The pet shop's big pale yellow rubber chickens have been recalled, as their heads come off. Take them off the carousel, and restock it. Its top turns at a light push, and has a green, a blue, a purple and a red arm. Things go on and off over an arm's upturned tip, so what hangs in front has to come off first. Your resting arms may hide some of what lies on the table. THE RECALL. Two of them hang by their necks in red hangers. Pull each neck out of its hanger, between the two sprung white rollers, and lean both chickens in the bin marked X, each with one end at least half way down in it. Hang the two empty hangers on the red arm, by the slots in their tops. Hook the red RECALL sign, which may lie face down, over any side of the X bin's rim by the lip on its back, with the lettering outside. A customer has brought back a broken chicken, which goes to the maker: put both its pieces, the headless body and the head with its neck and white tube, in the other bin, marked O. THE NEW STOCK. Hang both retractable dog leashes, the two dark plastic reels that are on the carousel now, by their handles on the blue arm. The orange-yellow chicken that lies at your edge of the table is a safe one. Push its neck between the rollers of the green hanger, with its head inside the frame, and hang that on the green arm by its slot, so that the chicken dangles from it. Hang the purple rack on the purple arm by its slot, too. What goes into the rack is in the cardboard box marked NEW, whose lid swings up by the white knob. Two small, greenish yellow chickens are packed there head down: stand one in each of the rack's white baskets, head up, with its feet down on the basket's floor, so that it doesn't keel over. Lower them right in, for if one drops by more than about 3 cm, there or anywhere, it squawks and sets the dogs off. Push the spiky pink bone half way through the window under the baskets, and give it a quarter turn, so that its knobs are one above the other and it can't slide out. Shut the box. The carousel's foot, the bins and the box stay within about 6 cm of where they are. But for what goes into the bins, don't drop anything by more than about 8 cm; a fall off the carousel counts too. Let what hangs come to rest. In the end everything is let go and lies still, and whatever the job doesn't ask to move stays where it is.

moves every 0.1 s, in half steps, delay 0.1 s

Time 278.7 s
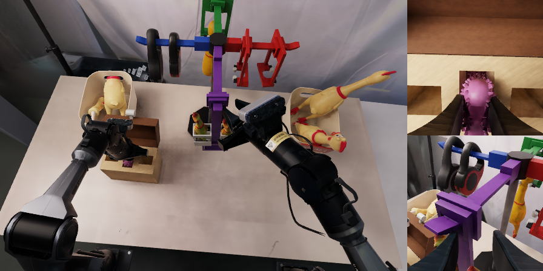C564 R512619321450533580584498554031 L437695319500599511600501491025

R448484508506530505500
R445482512504536506500
R439480513504542506500
R443480517505540508500
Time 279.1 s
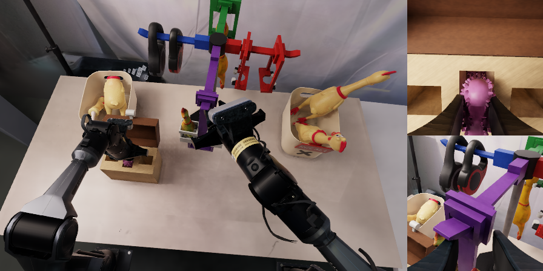C564 R502620322466534588593496538031 L437695319500599511600501491025

R451480516507538507500
R476478498506528505500
R498478480504520506500
R510480479504512504500
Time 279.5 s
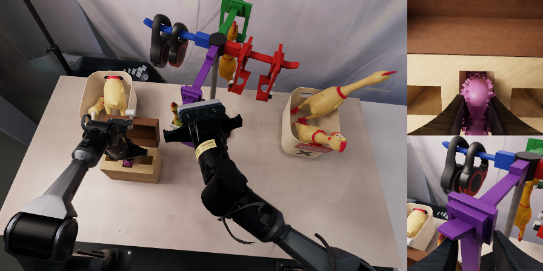C564 R495619322480532593598496522031 L437695319500599511600501491025

R516482481502506504500
R519482482
R518482480
R519486482
